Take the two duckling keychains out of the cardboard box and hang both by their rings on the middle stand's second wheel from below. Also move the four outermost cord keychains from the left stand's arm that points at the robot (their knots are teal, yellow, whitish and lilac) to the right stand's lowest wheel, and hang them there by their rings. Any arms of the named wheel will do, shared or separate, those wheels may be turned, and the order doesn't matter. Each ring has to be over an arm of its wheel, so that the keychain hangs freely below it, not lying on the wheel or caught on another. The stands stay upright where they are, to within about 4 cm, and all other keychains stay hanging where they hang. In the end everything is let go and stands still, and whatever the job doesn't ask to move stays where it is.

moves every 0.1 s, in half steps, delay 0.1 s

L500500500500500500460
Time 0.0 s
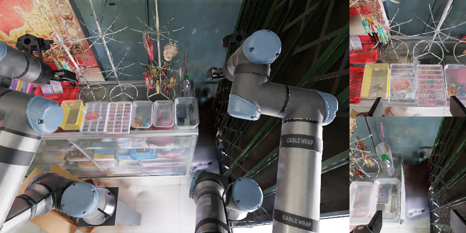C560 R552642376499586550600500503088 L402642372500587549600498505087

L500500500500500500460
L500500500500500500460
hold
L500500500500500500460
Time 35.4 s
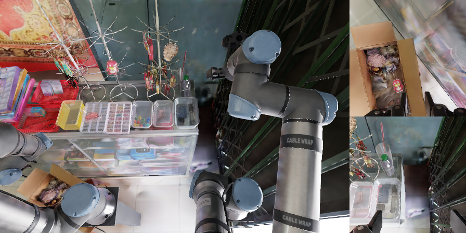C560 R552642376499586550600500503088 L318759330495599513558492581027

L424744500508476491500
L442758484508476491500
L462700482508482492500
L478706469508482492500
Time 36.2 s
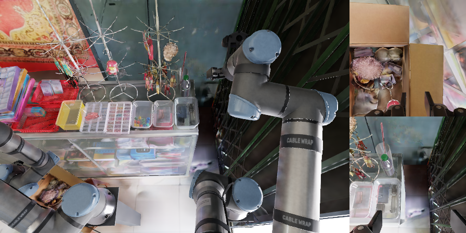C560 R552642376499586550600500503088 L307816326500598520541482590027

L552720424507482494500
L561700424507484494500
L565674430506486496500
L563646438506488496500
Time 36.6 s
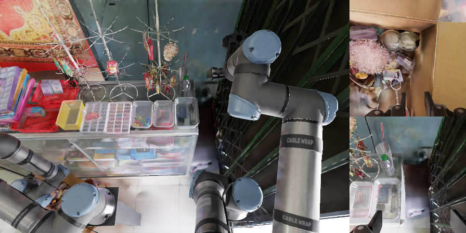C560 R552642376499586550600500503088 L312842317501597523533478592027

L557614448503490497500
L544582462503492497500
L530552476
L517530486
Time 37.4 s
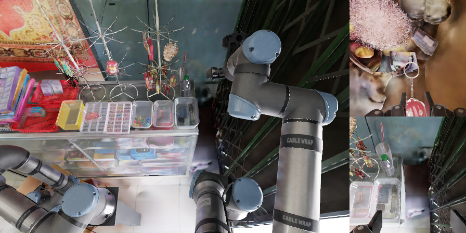C560 R552642376499586550600500503088 L320857311501597525529476593027

hold
L500512500499500497482
L499524502497498492482
L498536504497498488482
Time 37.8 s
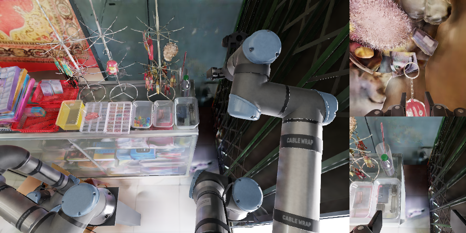C560 R552642376499586550600500503088 L320857311502597525529476593027

L498534504497498488490
L499538506498498490495
L501540507497498492500
L502544510
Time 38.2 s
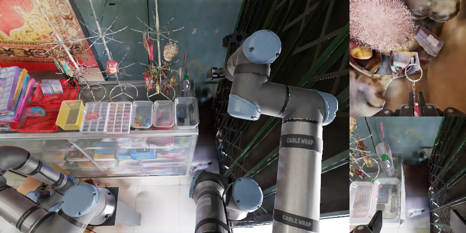C560 R552642376499586550600500503088 L319862311506597523526476593009

L503540508
L503534508
L502528505
L503520503
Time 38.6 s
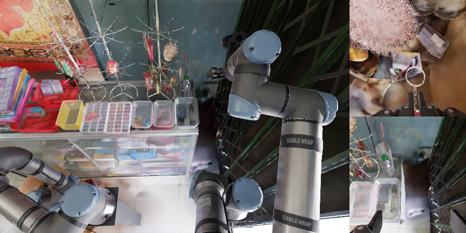C560 R552642376499586550600500503088 L319866312507597523526476594010

L501512503
L502506501
hold
L500502500500500500490
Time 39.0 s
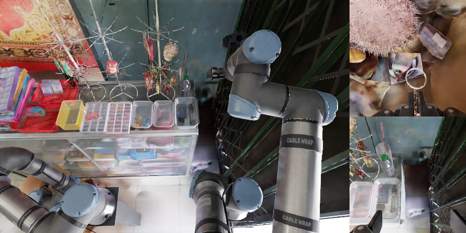C560 R552642376499586550600500503088 L320868312507597523526476594010

L500502500500500500490
L500502500500500500490
hold
hold
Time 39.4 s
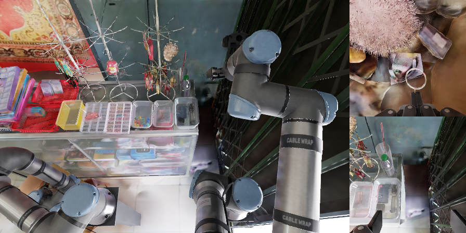C560 R552642376499586550600500503088 L320868312507597523526476594002

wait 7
L499488497
L498476495
L497464492
L493454491
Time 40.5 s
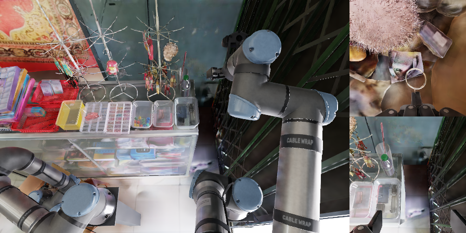C560 R552642376499586550600500503088 L320867312508597523525476594001

L492454492
L493452491
L493452491
L493450491
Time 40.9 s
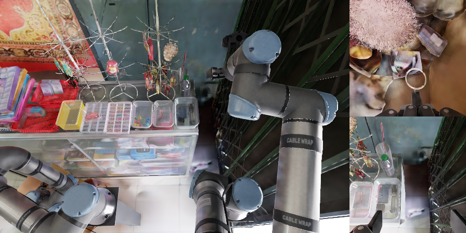C560 R552642376499586550600500503088 L319862311508597523525476594001

L491450490
L493452491
L494464493
L495474496
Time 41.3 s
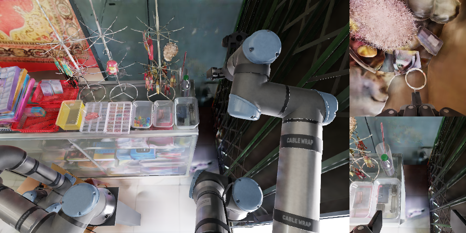C560 R552642376499586550600500503088 L319856310508597523525476594001

L496484498
L496490500
L497494501
L497496501
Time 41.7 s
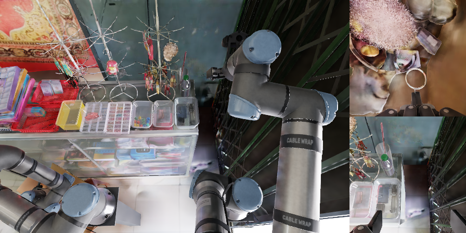C560 R552642376499586550600500503088 L319855309508597523525476594001

L497496501
L497496501
L497496501
L497496501
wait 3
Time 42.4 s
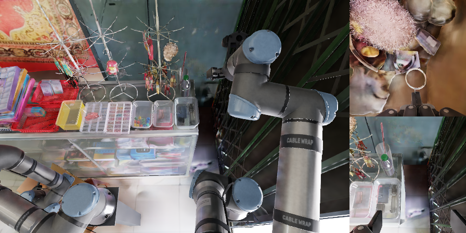C560 R552642376499586550600500503088 L318854309507597523525476594001

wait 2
L497496503
L487476514503504503498
L473446528504508506498
L458406547509514510498
L446366566511518515498
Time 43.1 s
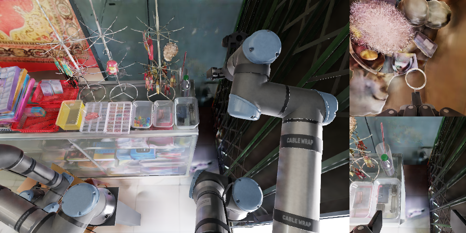C560 R552642376499586550600500503088 L317851311507597523527476593001

L437324582516524520498
L436286594518528525498
L442252601521534528498
L457302580516528524498
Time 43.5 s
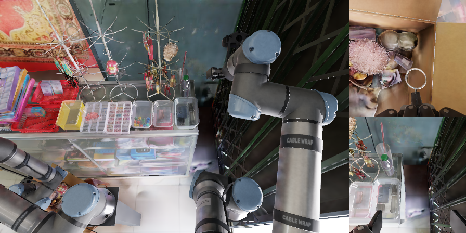C560 R552642376499586550600500503088 L308828321501596530539472588001

L470282581517530527498
L483262582520532530498
L490308563516526524498
L504280567519530528498
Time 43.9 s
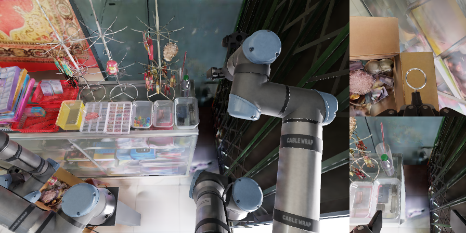C560 R552642376499586550600500503088 L304801331494593537553471580001

L520258565519534532498
L522304551517528527498
L540282550518534529498
L558270542520536535498
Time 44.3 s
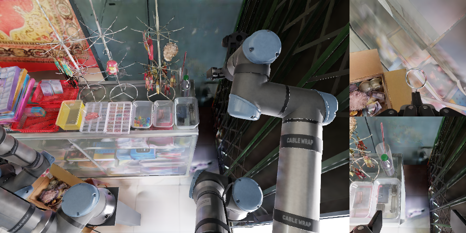C560 R552642376499586550600500503088 L306778338489589544564473571001

L579250538523540538498
L569302527519532532498
L584304518518534534498
L594314510520534535498
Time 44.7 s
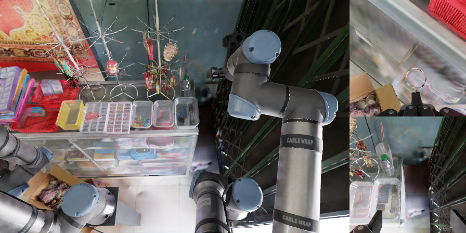C560 R552642376499586550600500503088 L313751342484583553578477559001

L608312501521536537498
L621318493520538539498
L624336485520536539498
L619358481519534536498
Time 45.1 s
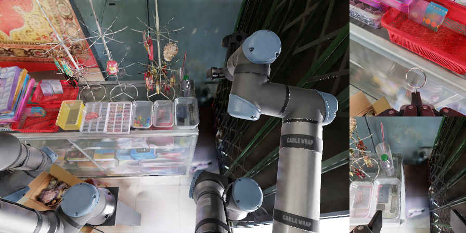C560 R552642376499586550600500503088 L325728343481576563588485545001

L609384479517530531498
L594408479514526528498
L576432480512520523498
L556454485508514517498
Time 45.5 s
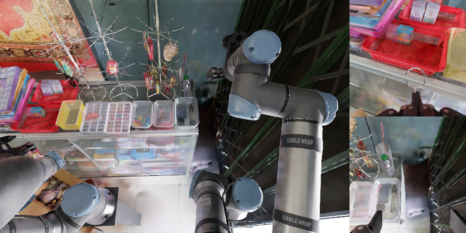C560 R552642376499586550600500503088 L340711340479567571595496531001

L537472490504508510498
L522486494502504505498
L512494498
L504498500
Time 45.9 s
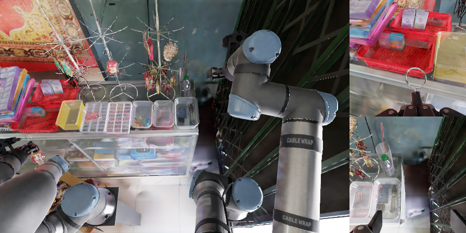C560 R552642376499586550600500503088 L344708339479565573596500528001

hold
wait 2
L502494512502504501498
L511472546507510503498
L526438596515520506498
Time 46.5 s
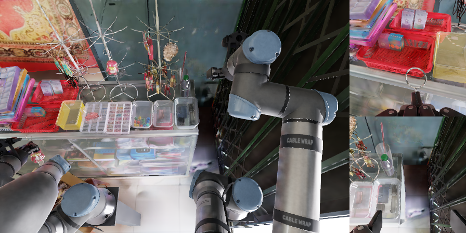C560 R552642376499586550600500503088 L345708340479564574596500527001

L553396655527532509498
L590354708535544509498
L581376676532538507498
L620350697537546505498
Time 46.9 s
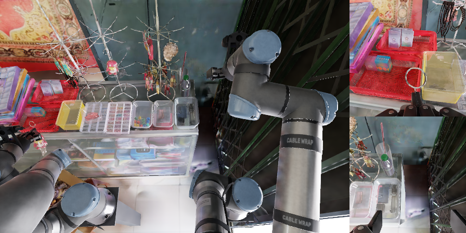C560 R552642376499586550600500503088 L351695358488555582599501514001

L597388644527534503498
L641358664535542500498
L686332675540550498498
L661358643534542497498
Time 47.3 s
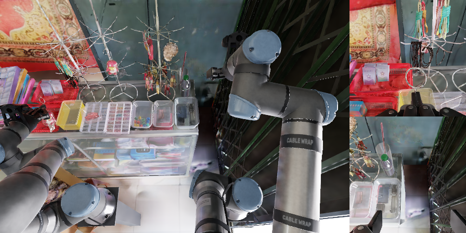C560 R552642376499586550600500503088 L363682376500545589600502500001

L699338641538550492498
L650380597528536495498
L678366593530542491498
L691364582531544489498
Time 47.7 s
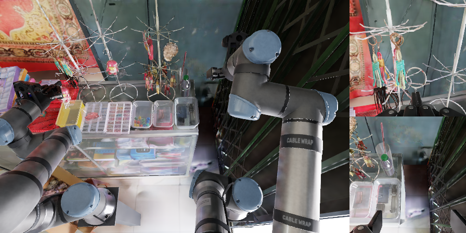C560 R552642376499586550600500503088 L387662394519530593598501479001

L692366569529544488498
L663388550524536489498
L615422532517524492498
L569452516511514494498
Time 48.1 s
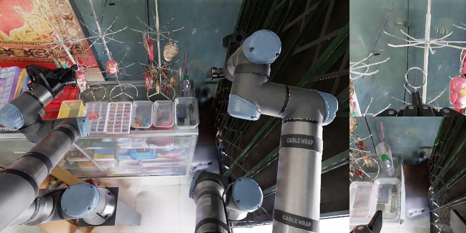C560 R552642376499586550600500503088 L408647401536519591593500463001

L535474509505508498498
L517486505
L507492503
L504496502
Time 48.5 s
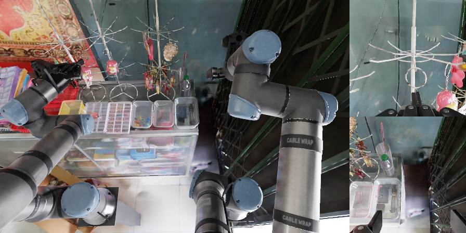C560 R552642376499586550600500503088 L412644402539516591592500460001

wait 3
L504498510
L509498519
L512500527
L512500529
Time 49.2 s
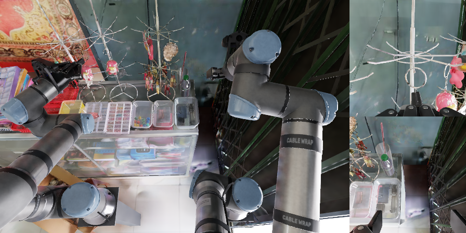C560 R552642376499586550600500503088 L413644404540516590592500460001

L512504527
L511506526
L509508524
L510508522
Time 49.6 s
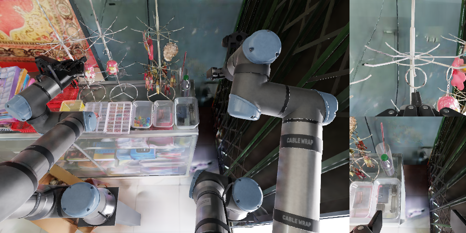C560 R552642376499586550600500503088 L414645407540516590592500460001

L508508521
L507508518
L506506516
L505506513
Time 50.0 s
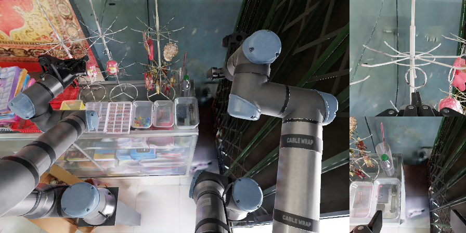C560 R552642376499586550600500503088 L415645409540516590592500460001

L505506513
L504506510
L504506510
L504506510
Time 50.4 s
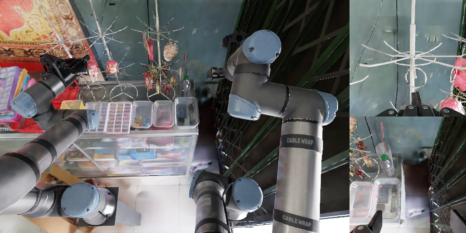C560 R552642376499586550600500503088 L416646410540516590592500460001

L504506510
L502506510
L503506508
L503506508
